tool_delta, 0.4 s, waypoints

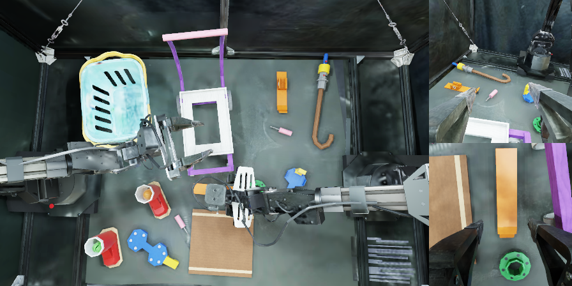R 29 793 -30, -42 91 4, 9 0 100, 53. L -36 619 103, 97 2 26, 26 -12 -96, 59. Camera 866, -1 99 15, 100 1 0

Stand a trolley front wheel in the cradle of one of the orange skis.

R495503553500500500501 L500500500500500500500
